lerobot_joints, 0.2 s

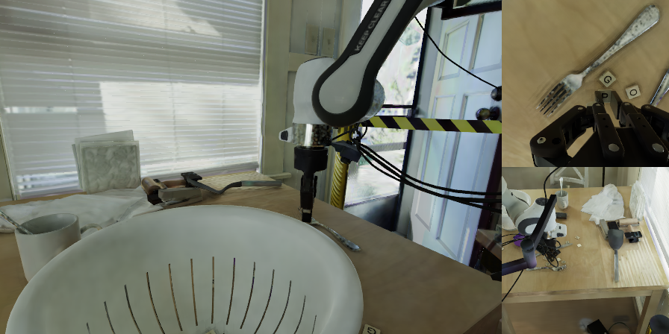R joints -10 28 -6 -127 6 154 -19, 521 -155 38, 0 1 -100, 4 100 1, 17. Camera 514 451 293, 23 -95 -23, -97 -24 1
{"j1.pos": -10.2, "j2.pos": 27.5, "j3.pos": -6.2, "j4.pos": -127.1, "j5.pos": 6.5, "j6.pos": 153.7, "j7.pos": -18.5, "grip.pos": 19}

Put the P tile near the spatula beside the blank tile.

{"j1.pos": -9.7, "j2.pos": 30.6, "j3.pos": -6.4, "j4.pos": -124.8, "j5.pos": 7.0, "j6.pos": 154.9, "j7.pos": -17.2, "grip.pos": 0}
